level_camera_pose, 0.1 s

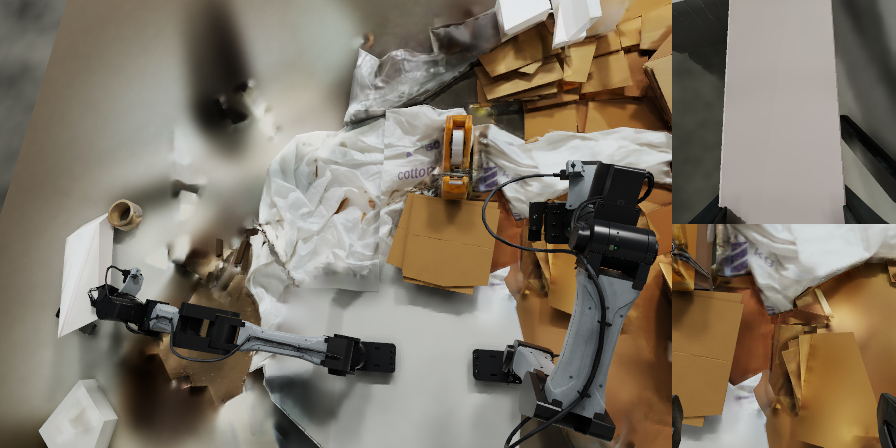R 238 790 244, 3 88 47, 100 0 -7, 98. L -908 996 168, -93 18 33, 10 96 -25, 42. Camera 1122, -22 93 30, 97 23 0
R559697311503588547600500493098 L273749292407518533510596475042

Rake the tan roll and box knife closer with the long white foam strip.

L278749299417519552504596471000
